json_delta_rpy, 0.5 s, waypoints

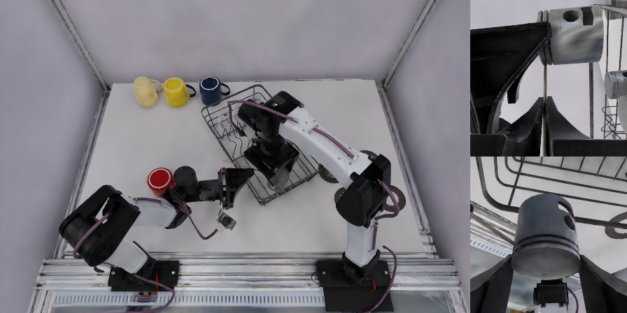R 230 -89 194, -1 -1 -100, 66 -75 0, 58. L 232 -10 193, 9 -100 -1, 13 2 -99, 2. Camera -156 7 954, 51 3 -86, 0 -100 -3

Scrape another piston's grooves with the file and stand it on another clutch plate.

{"right": {"position": {"x": 5.0, "y": 0.1, "z": 0.7}, "rotation": {"roll": -0.3, "pitch": -0.2, "yaw": 22.9}, "grip": 0.20}, "left": {"position": {"x": 2.2, "y": 2.6, "z": -0.2}, "rotation": {"roll": -0.1, "pitch": 0.8, "yaw": 0.1}, "grip": 0.00}}
